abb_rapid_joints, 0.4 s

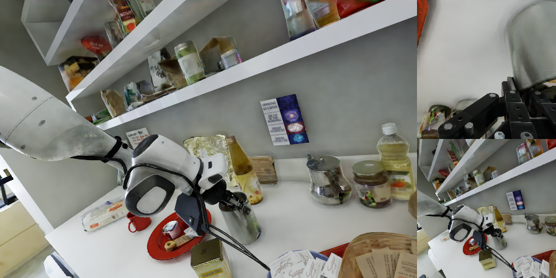R joints -23 36 4 -118 16 184 -20, 651 -255 109, 47 -15 -87, 31 95 0, 8. Camera 283 -613 477, 67 70 -25, 60 -71 -37
MoveAbsJ [-23.1,35.8,3.6,-118.2,16.3,184.2,-19.7], vmax, fine, tool0;
g_MoveTo 7.6;

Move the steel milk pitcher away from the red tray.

MoveAbsJ [-24.0,35.4,4.4,-118.8,16.0,184.5,-20.2], vmax, fine, tool0;
g_MoveTo 34.1;
